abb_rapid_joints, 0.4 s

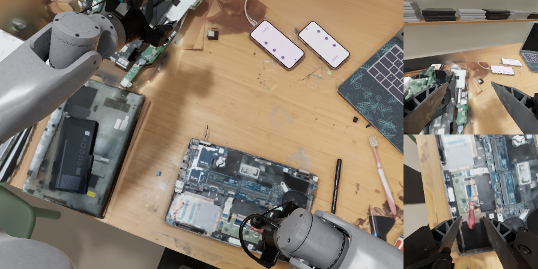R joints -27 -34 -20 -125 46 56 4, 212 -103 46, 2 18 -98, 99 -13 0, 41. L joints 66 -28 -55 -95 -68 32 4, 554 287 198, 77 -24 -60, -28 -96 3, 83. Camera 147 28 997, 23 9 -97, 36 -93 0
T_ROB_R: MoveAbsJ [-26.9,-33.7,-20.3,-125.1,46.5,55.7,4.0], vmax, fine, tool0;
T_ROB_R: g_MoveTo 40.5;
T_ROB_L: MoveAbsJ [65.7,-28.1,-55.3,-95.2,-67.9,31.5,4.0], vmax, fine, tool0;
T_ROB_L: g_MoveTo 82.6;

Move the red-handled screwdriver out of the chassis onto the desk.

T_ROB_R: MoveAbsJ [-26.8,-36.5,-24.0,-121.4,46.7,52.5,2.0], vmax, fine, tool0;
T_ROB_R: g_MoveTo 0.0;
